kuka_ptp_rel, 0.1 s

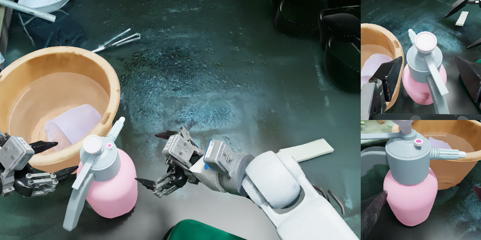R joints -47 63 -3 94 8 -24 -39, 504 44 289, 40 76 -51, 91 -41 10, 101. L joints 70 -32 -26 -113 -37 31 33, 469 190 377, 55 -62 -56, -75 -66 -1, 64. Camera 95 -18 1179, 49 -1 -87, -3 -100 0

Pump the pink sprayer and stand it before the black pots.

R: PTP_REL {A1 0.53, A2 0.20, A3 -0.49, A4 -0.40, A5 -0.19, A6 -0.02, A7 -0.24}
L: PTP_REL {A1 -1.12, A2 0.45, A3 0.98, A4 0.42, A5 -0.25, A6 0.17, A7 0.30}
L: GRIP(63.1)
